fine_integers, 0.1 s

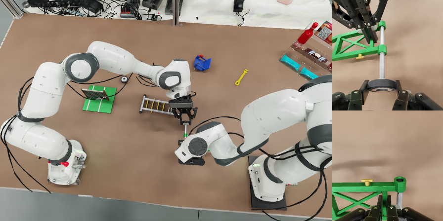R 106 -115 60, 30 0 -95, -1 100 0, 9. L 220 -90 52, -65 -17 -74, 3 97 -25, 48. Camera -186 -4 1162, 39 2 -92, 8 -100 1
10574,-11476,6038,-100,28338,-53,855,21960,-9024,5224,-1466,-24235,2968,4792

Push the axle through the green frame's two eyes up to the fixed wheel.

10671,-11451,6081,-71,28325,-57,31,20457,-8874,5418,-1317,-24170,2766,719
